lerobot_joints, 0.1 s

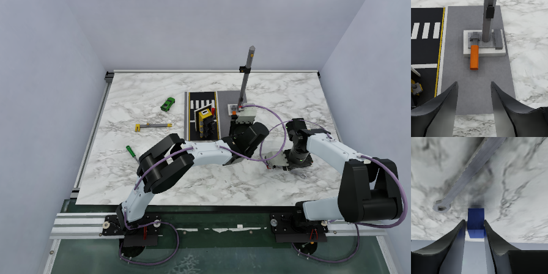R joints 4 82 42 -48 11 -94, 222 -356 32, 4 -19 -98, 99 13 1, 20. L joints -63 122 83 11 -57 -27, 373 -100 109, 97 -1 -26, 0 -100 2, 38. Camera -108 40 840, 49 -1 -87, -1 -100 0
{"right_j1.pos": 3.7, "right_j2.pos": 82.0, "right_j3.pos": 41.9, "right_j4.pos": -48.3, "right_j5.pos": 11.2, "right_j6.pos": -94.1, "right_grip.pos": 23, "left_j1.pos": -62.6, "left_j2.pos": 122.2, "left_j3.pos": 82.6, "left_j4.pos": 11.4, "left_j5.pos": -57.5, "left_j6.pos": -26.7, "left_grip.pos": 44}

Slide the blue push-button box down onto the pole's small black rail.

{"right_j1.pos": 4.0, "right_j2.pos": 78.6, "right_j3.pos": 49.5, "right_j4.pos": -59.4, "right_j5.pos": 11.3, "right_j6.pos": -93.6, "right_grip.pos": 0, "left_j1.pos": -62.6, "left_j2.pos": 122.2, "left_j3.pos": 82.6, "left_j4.pos": 11.4, "left_j5.pos": -57.5, "left_j6.pos": -26.7, "left_grip.pos": 46}
